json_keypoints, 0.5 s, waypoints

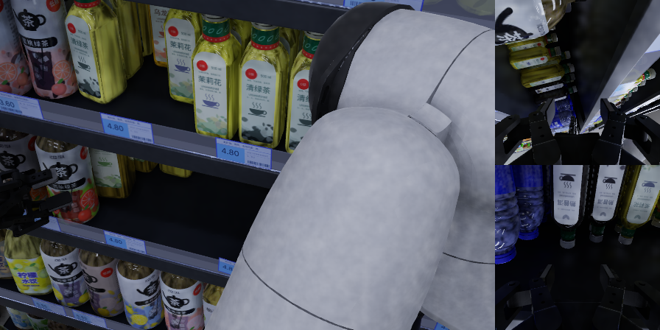R 460 -338 141, 96 0 27, 2 100 -8, 56. L 402 173 144, 60 -78 15, -23 1 97, 55. Camera -116 -291 809, 68 21 -70, 30 -95 0
{"right": {"points": [344.8, -337.9, 109.2, 459.6, -375.8, 144.2, 461.4, -300.1, 138.0]}, "left": {"points": [329.6, 266.9, 126.0, 393.4, 173.4, 180.8, 410.5, 172.4, 107.3]}}

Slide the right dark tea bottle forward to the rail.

{"right": {"points": [348.1, -334.1, 126.6, 462.1, -381.4, 151.7, 468.1, -305.4, 151.6]}, "left": {"points": [331.0, 261.3, 112.1, 401.3, 176.8, 173.4, 414.8, 168.3, 99.6]}}
